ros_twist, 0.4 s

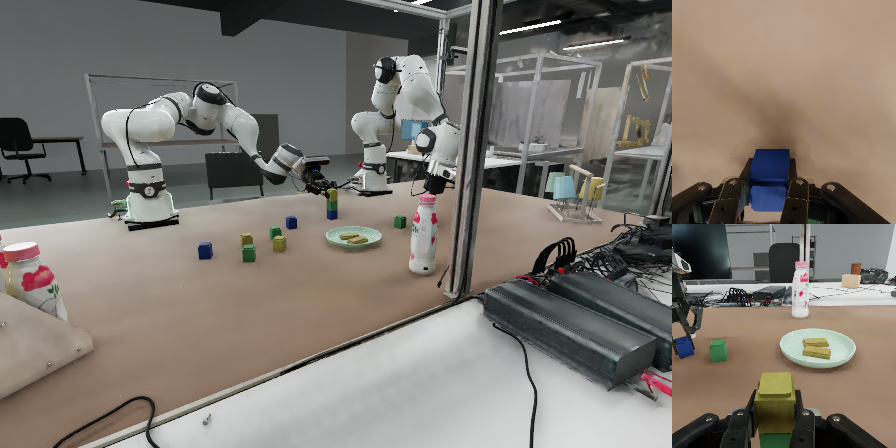R 296 83 96, 96 1 -29, 1 -100 0, 32. L 551 334 19, -15 -15 -98, 70 -71 0, 32. Camera 1441 -610 386, -81 51 -29, 53 85 0

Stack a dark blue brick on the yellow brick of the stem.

right_twist: {linear: {x: 0.004, y: -0.001, z: 0.000}, angular: {x: -0.01, y: 0.02, z: 0.00}}
right_gripper: {position: 0.000}
left_twist: {linear: {x: 0.001, y: 0.001, z: 0.000}, angular: {x: 0.01, y: 0.00, z: 0.00}}
left_gripper: {position: 0.000}
